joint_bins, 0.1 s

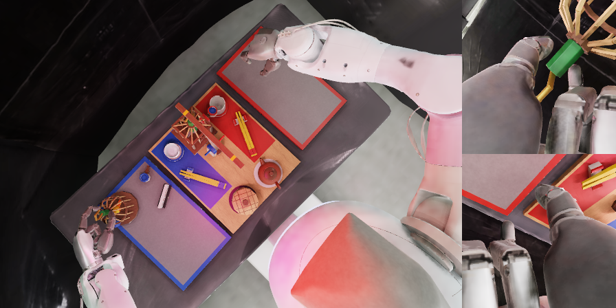R joints 115 -39 -52 71 -73 6 3, 585 -267 151, 1 1 -100, -100 -5 -1, 42, tips -51 -68 200, -48 -120 200, -25 -78 96, -5 -80 91, 13 -87 81. L joints 83 -61 -29 59 -31 -12 31, 573 397 157, 42 -72 -55, 86 50 1, 32, tips -47 74 196, -46 114 196, -27 76 99, -5 79 94, 13 84 84. Camera 381 40 1010, 6 -6 -100, -69 -73 0

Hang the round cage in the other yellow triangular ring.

128 128 128 128 128 128 128 121 128 128 128 128 128 128 128 128 128 128 128 128 128 128 128 127 128 129 127 128 130 128 51 129 130 127 129 126 127 128 128 128 128 128 128 128 128 128
